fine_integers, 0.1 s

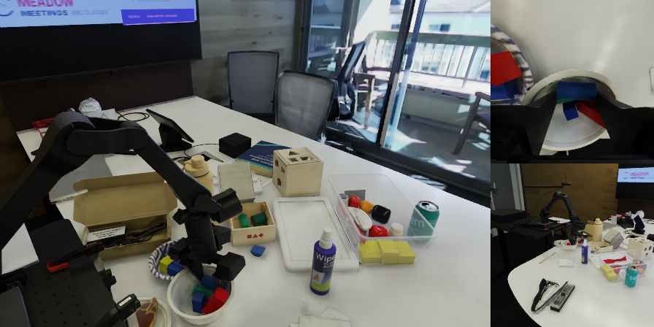R 402 -68 52, 3 -15 -99, 28 -95 15, 55. Camera 126 -509 638, 59 66 -46, 74 -67 -1
40247,-6834,5248,29602,4248,138,5456

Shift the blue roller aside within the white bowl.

40238,-6814,5739,29593,4245,143,4927
